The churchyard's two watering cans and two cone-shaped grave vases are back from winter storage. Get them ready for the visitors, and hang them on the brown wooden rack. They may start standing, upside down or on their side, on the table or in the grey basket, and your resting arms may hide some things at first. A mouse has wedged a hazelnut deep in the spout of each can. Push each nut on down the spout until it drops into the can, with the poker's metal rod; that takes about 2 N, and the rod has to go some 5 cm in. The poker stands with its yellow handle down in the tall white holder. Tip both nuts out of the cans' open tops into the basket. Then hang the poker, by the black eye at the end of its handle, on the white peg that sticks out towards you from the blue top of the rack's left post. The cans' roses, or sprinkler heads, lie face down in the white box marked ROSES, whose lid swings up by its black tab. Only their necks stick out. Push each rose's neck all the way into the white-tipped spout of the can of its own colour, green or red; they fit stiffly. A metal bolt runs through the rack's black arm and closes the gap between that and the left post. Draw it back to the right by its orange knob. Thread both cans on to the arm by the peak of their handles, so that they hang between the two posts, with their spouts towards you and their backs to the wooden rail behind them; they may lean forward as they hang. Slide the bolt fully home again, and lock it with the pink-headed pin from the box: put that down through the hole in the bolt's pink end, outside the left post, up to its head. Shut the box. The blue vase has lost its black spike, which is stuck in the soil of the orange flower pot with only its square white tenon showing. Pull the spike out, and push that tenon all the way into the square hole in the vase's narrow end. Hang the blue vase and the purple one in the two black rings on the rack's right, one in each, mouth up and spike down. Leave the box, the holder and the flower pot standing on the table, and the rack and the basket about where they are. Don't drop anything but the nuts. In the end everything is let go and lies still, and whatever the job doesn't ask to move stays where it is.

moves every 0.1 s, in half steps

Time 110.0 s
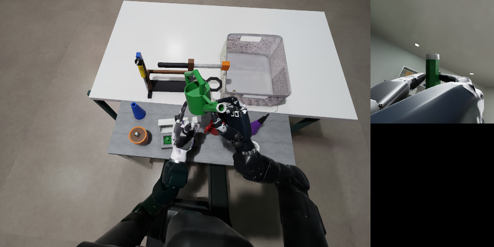C568 R517586294423437509539465585020e593653255 L501613302529412537496537593089e458674222

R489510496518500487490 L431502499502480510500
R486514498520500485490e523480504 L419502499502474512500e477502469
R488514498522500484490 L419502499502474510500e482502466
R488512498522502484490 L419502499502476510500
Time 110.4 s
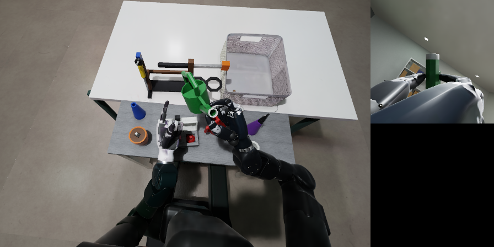C568 R514590294416446502535449579020e596650256 L486612302528412539480534592089e453675218

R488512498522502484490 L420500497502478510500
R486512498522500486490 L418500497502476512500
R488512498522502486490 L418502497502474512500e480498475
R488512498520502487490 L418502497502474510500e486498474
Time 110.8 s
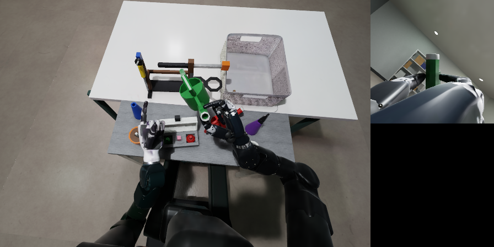C568 R511593294410457498530435569020e597648257 L471612302528413541463530588089e448674215

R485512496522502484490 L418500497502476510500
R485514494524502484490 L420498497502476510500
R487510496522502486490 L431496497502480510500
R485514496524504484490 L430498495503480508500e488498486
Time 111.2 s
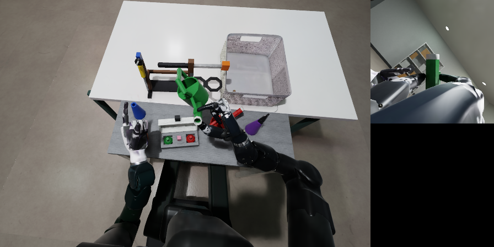C568 R507596294405469495523421557020e598645258 L458611302527414544449526582089e444674212

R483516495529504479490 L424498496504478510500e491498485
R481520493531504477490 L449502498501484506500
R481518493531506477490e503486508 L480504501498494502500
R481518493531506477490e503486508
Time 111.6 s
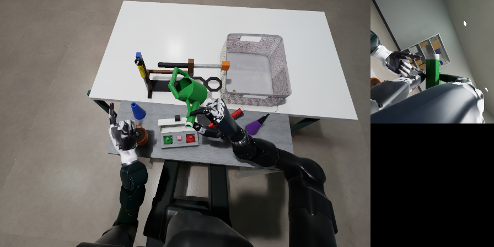C568 R503601293401485496512410541020e599643260 L450610301526414544442523578089e443674211

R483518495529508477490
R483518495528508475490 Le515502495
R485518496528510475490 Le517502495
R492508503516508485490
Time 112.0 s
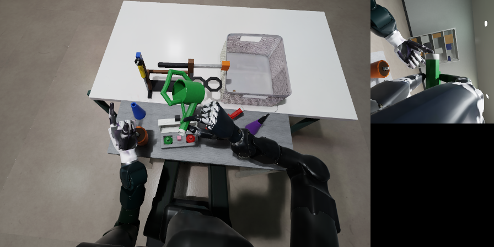C568 R499605292400504500497402520020e600639262 L450610301527415545442522578089e444674211

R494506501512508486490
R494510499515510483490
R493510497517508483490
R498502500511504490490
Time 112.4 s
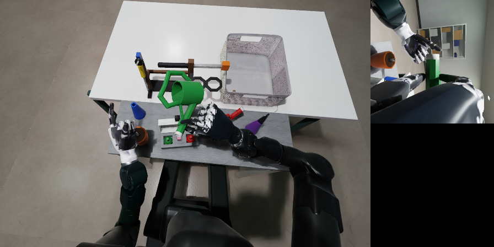C568 R498607291401513505487401511020e601636263 L450611301527415545442523578089e445674210

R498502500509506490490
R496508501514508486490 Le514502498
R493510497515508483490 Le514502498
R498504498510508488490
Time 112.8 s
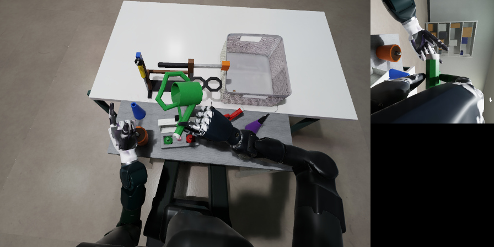C568 R496609291403522510478403503020e601633264 L450611302527415545442523578089e446674210

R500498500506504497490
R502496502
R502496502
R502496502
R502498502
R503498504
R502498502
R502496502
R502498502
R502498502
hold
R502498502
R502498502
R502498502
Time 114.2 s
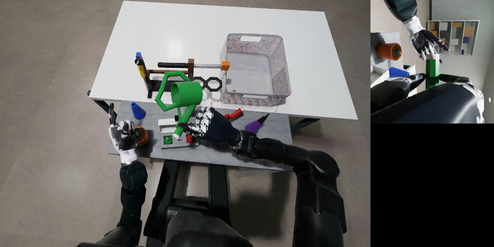C568 R496609290404524512476403501020e602632265 L450611301527415545442523578089e447674210

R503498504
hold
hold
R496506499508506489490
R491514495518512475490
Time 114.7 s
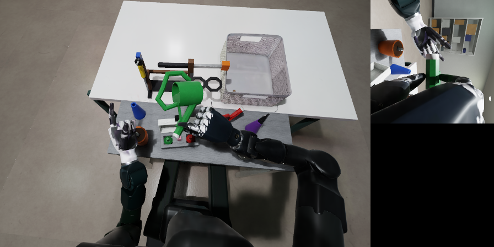C568 R496611291406528517471404499020e602631265 L450611301527415545442523578089e447674210

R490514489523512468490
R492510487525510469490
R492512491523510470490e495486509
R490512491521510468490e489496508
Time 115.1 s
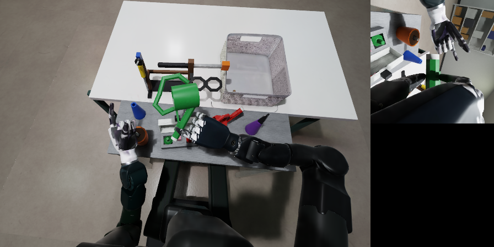C568 R495615290417545531449415487020e602625267 L450611301527415545442523578089e447674210

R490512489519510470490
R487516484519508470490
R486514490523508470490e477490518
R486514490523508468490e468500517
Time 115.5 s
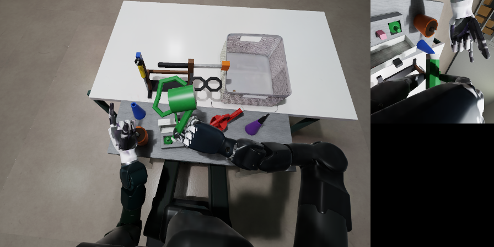C568 R494618291432556547430431482020e599622270 L450611301527415545442523578089e447674210

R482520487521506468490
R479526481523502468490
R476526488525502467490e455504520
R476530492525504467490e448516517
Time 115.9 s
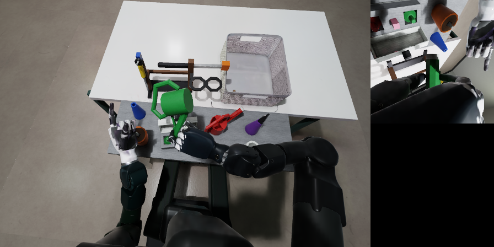C568 R492622291447561559417448478020e594621273 L450611301527415545442523578089e447674210

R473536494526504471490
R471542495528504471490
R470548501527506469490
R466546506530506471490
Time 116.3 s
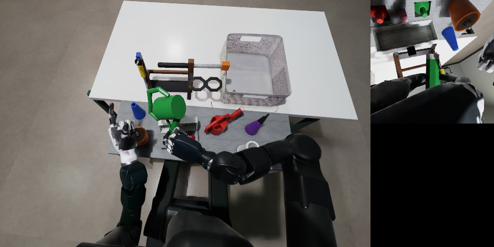C568 R488630293464555575407471477020e583624276 L450611301527415545442523578089e447674210

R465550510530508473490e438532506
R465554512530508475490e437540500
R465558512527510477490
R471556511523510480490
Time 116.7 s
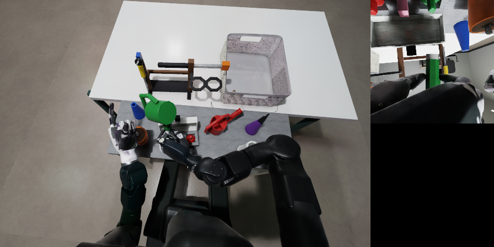C568 R482638297478541588402489481020e573629276 L450611301527415545442523578089e447674210

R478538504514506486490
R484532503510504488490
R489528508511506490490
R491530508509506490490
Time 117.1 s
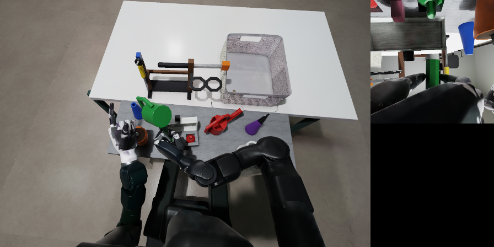C568 R480644299484536592401495485020e568632276 L450611301527415545442523578089e447674210

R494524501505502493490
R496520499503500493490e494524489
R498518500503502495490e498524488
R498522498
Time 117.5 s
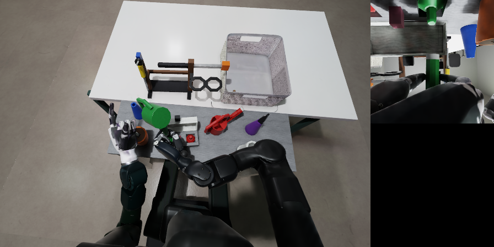C568 R479647300486534593401497486020e567636274 L450611301527415545442523578089e447674210

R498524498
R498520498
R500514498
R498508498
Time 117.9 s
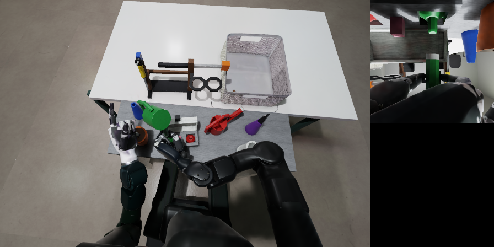C568 R479650300486534593401498486020e567638273 L450611301527415545442523578089e447674210

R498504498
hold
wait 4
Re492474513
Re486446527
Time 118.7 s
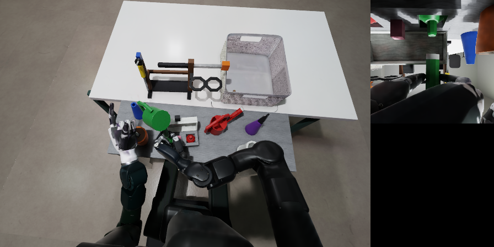C568 R479650299486534593401498486020e567637274 L450611301527415545442523578089e447674210

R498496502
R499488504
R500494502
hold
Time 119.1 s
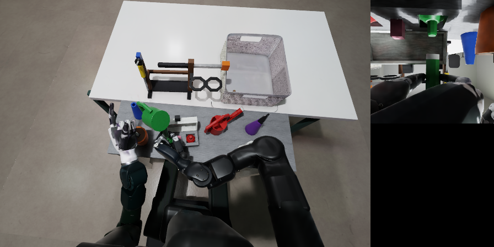C568 R479651299486533593401500485020e566632276 L450611301527415545442523578089e447674210

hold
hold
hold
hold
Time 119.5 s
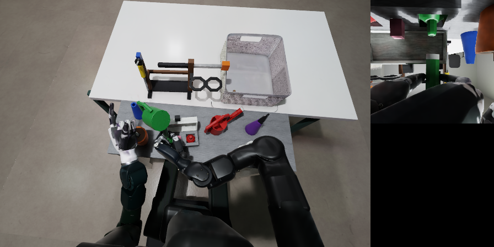C568 R479650299486534593401499486020e565632276 L450611301527415545442523578089e447674210

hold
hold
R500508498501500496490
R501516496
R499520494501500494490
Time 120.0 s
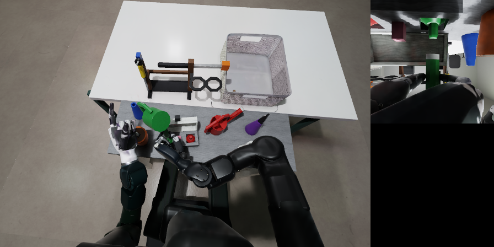C568 R479651299487534593401500486020e565632276 L450611301527415545442523578089e447674210

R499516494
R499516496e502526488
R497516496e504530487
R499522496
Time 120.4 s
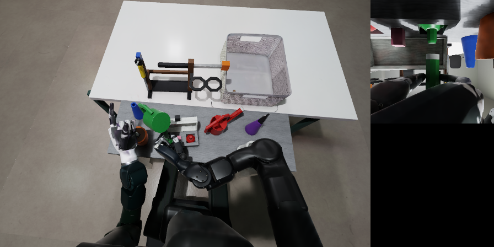C568 R479654299487534593401499487020e565635275 L450611301527415545442523578090e447674210

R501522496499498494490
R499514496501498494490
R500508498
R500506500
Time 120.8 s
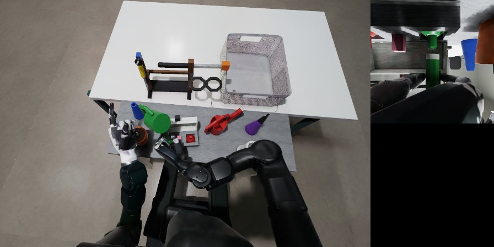C568 R479655298487535593401499487020e566636274 L450611301527415545442523578090e447674210

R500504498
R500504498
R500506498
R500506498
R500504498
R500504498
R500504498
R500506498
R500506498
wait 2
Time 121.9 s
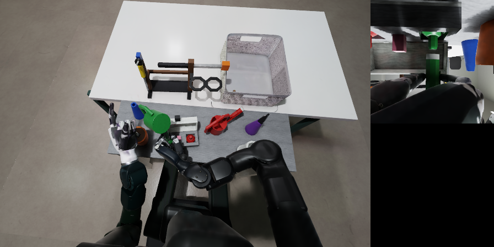C568 R479656298488534593401501487020e566636274 L450611301527415545442523578090e447674210

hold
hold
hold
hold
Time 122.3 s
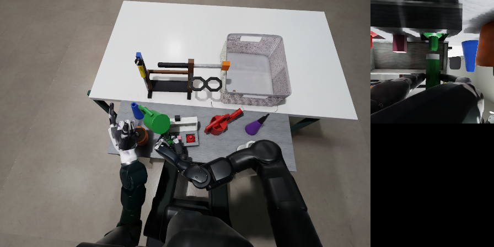C568 R479656298488534593401502486020e565637274 L450611301527415545442523578090e447674210

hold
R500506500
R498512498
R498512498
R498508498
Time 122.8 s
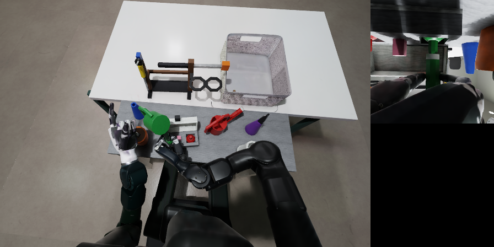C568 R479657298488534593401503486020e565638274 L450611301527415545442523578090e447674210

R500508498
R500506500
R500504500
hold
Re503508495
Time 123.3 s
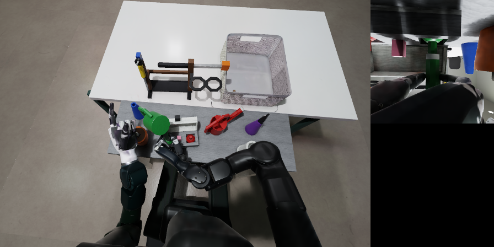C568 R479658298488533594401502486020e565638273 L450611301527415545442523578090e447674210

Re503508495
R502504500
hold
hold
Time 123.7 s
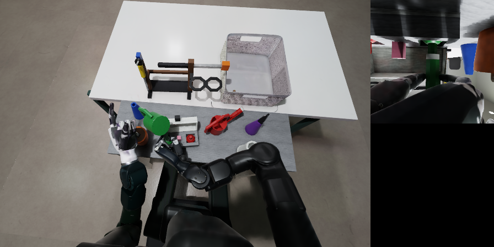C568 R479658298488534593401502486020e565639273 L450611301527415545442523578090e447674210

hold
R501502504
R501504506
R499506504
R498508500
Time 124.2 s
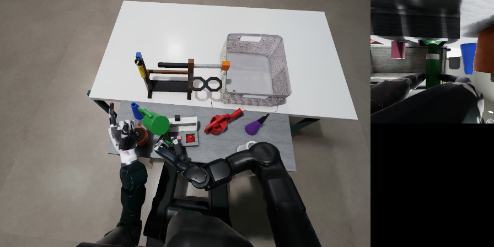C568 R478658298487533593401502486020e565639273 L450611301527415545442523578090e447674210

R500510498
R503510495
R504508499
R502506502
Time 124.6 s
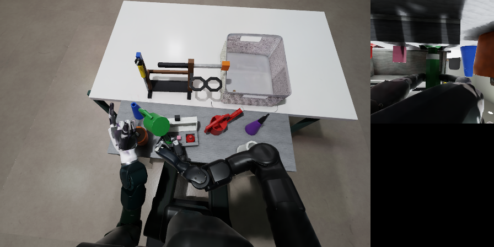C568 R479660298488534593401503486020e566640272 L450611301527415545442523578090e447674210

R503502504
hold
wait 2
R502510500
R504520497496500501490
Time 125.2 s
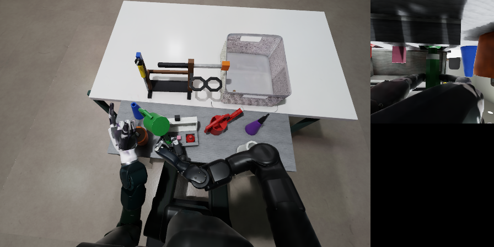C568 R479660298487533594401503486020e566640272 L450611301527415545442523578090e447674210

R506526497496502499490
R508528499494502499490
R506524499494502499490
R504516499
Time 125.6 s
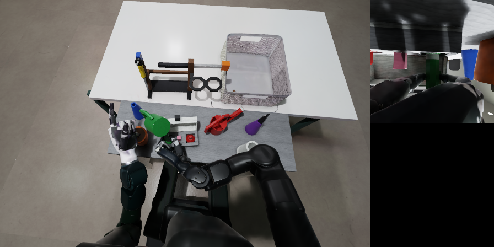C568 R479662298488534593401503486020e566642271 L450611301527415545442523578090e447674210

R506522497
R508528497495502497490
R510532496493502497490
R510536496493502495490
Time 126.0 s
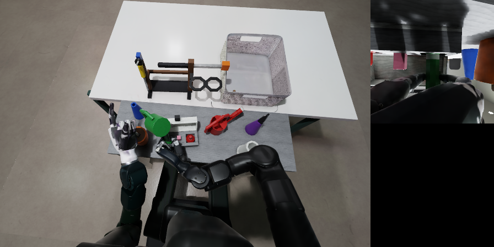C568 R479662298488533594401502486020e566642271 L450611301527415545442523578090e447674210

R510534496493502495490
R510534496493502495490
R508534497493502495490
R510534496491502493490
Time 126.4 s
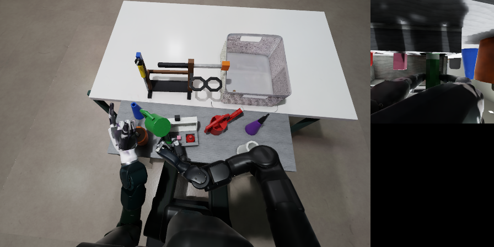C568 R479662298488533594401502486020e566642271 L450611301527415545442523578090e447674210

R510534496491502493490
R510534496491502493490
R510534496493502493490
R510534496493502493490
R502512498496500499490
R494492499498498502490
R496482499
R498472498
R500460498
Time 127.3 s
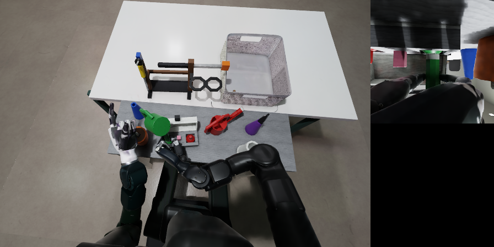C568 R479662298488535593401502486020e566641272 L450611301527415545442523578090e447674210

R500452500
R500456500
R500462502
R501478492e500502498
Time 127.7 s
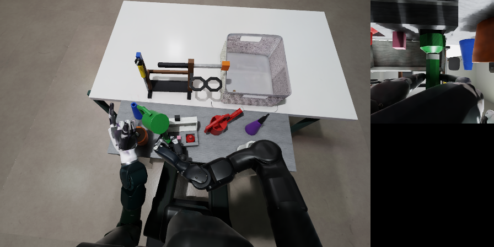C568 R479653297487535593401501485020e565637274 L450611301527415545442523578090e447674210

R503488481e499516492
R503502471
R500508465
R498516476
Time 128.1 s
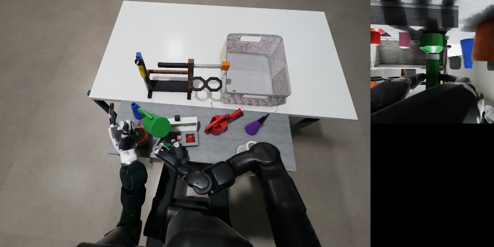C568 R480653294488534593401502487020e565639273 L450611301527415545442523578090e447674210

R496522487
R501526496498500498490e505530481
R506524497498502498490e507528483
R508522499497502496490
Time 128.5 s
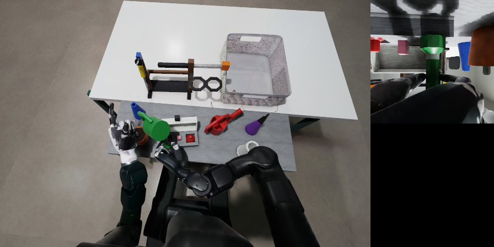C568 R479656292487534593401501486020e565644270 L450611301527415545442523578090e447674210

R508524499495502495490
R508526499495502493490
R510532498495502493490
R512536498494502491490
